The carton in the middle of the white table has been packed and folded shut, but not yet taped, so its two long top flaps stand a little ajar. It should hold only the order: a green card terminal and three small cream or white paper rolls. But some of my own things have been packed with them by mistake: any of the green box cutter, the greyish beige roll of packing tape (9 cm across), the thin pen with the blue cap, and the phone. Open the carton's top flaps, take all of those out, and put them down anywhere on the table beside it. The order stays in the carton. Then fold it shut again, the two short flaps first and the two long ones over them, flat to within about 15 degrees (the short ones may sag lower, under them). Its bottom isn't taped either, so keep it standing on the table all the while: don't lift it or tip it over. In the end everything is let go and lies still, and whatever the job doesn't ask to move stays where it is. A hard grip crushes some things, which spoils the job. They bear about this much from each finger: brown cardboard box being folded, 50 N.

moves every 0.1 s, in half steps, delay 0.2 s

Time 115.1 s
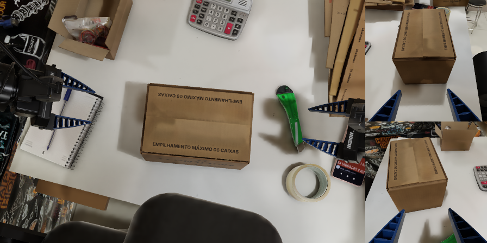C579 R562727290418553521525500597059e610667214 L452727299585553493492500400059e375675243

hold
hold
hold
hold
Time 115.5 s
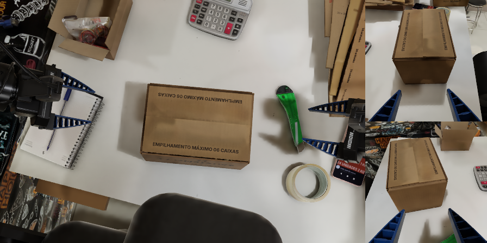C579 R562727290418553521525500597059e610667214 L452727299585553493492500400059e375675243

hold
hold
hold
hold
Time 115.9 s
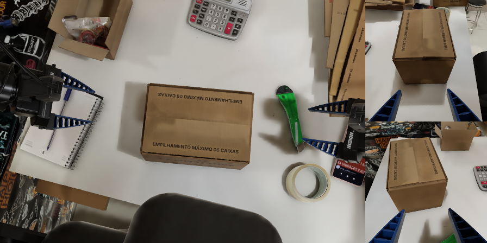C579 R562727290418553521525500597059e610667214 L452727299585553493492500400059e375675243

done
